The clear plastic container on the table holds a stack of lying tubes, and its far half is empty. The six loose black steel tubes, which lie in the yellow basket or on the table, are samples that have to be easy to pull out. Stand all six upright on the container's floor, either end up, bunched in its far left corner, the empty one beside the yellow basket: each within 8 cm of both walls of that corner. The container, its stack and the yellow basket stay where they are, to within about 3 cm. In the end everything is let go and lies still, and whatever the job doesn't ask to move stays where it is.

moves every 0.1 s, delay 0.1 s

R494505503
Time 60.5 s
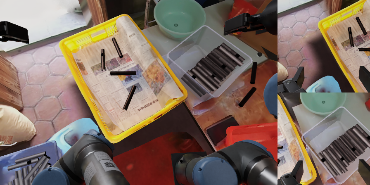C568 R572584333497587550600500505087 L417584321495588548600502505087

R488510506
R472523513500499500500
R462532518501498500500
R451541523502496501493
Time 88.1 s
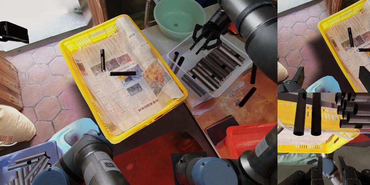C568 R566636353444562446570500428027 L417584321495588548600502505087

R545508466520500479506
R545509467520501478506
R544509467521501478508
R544509467521501478500
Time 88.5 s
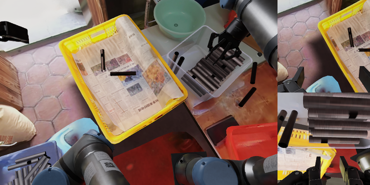C568 R583639341465587466569500428033 L417584321495588548600502505087

R544509467521500479500
R544509467520500479500
R544509468520500479500
R545509468521501478500
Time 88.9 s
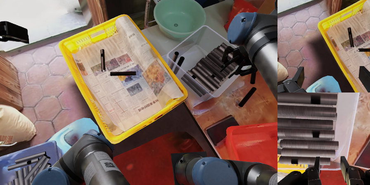C568 R599643328491599491569500428036 L417584321495588548600502505087

R545512469521501478506
R544514470521501478507
R543520472520500479508
R543523473521500479500
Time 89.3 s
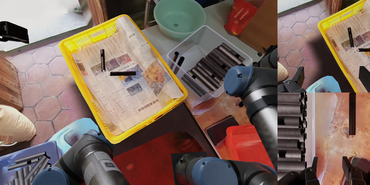C568 R615648317519597518569500427042 L417584321495588548600502505087

R541533477518500482500
R540540479515500485500
R530543488508500491500
R521541494504500495500
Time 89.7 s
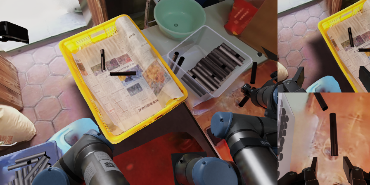C568 R630661309538585536569501427044 L417584321495588548600502505087

R510529500
R506521500
R501508501
R500505500
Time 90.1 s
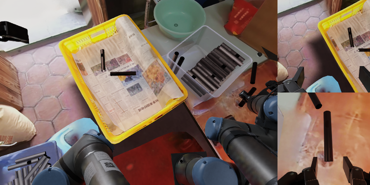C568 R633670310539584537569500427044 L417584321495588548600502505087

hold
hold
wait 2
R501507502
R503513503
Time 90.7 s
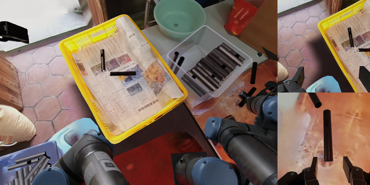C568 R633670310539584537569500427044 L417584321495588548600502505087

R506522505
R507526506
R507527506
R507525505
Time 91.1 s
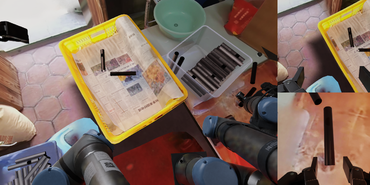C568 R635679312539584537569500427044 L417584321495588548600502505087

R506519504
R505516504
R503509503
R502506502
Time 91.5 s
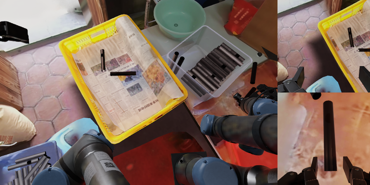C568 R637685313539585537569500427044 L417584321495588548600502505087

R501502501499500500460
R500501500499500500460
R500500500500500500460
R500499501500500500475
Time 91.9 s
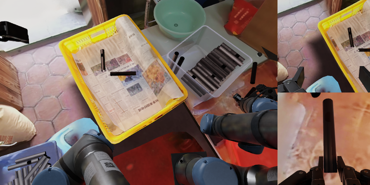C568 R637685313539585536569500427021 L417584321495588548600502505087

R500500501500500500479
R500500500500500500479
R500500500501500500479
hold
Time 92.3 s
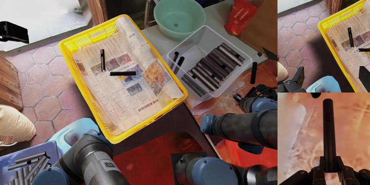C568 R637685314539585537569500427021 L417584321495588548600502505087

R500492500
R501483500
R499462502499500502490
R497447503499500504490
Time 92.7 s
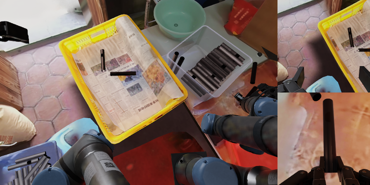C568 R636680313538585536569500427021 L417584321495588548600502505087

R493433506498501510490
R490431507496503515490
R485432511493504521490
R482435513492505524490
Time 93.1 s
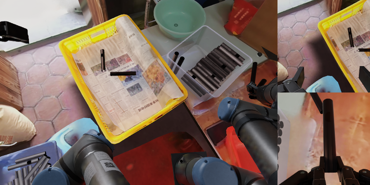C568 R633656316523592530566508425021 L417584321495588548600502505087

R476440518491505526490
R472443520490505527490
R465450525488505526490
R462454528488506526490
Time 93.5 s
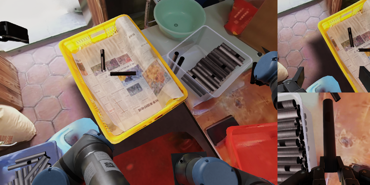C568 R623634323492598517557519420021 L417584321495588548600502505087

R457461532487505525490
R454465535486505525490
R451472537485504524490
R450476539484505523490
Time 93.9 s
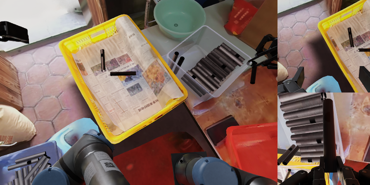C568 R606621336462592502544520413021 L417584321495588548600502505087

R448483539484504523490
R447486540483504523490
R447489540483503523490
R447490541482503522490
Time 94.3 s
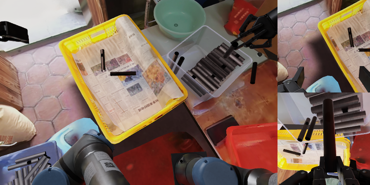C568 R587615351436576487535513407021 L417584321495588548600502505087

R446494542482499520490
R445497542483496517490
R449517536488490512490
R455536529492488508490
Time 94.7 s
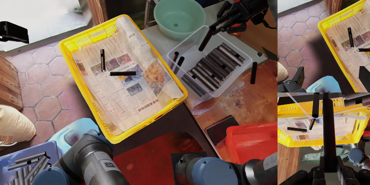C568 R567615366422555470537501407021 L417584321495588548600502505087

R470553515497487503490
R482556506499488501490
R492554499500490500490
R493550498500492500490
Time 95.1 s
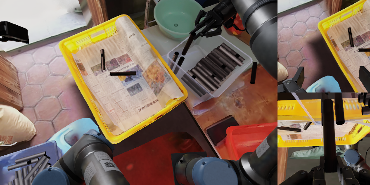C568 R559634369427552456551500414021 L417584321495588548600502505087

R494543498500496500490
R495539498
R496529499
R497523499
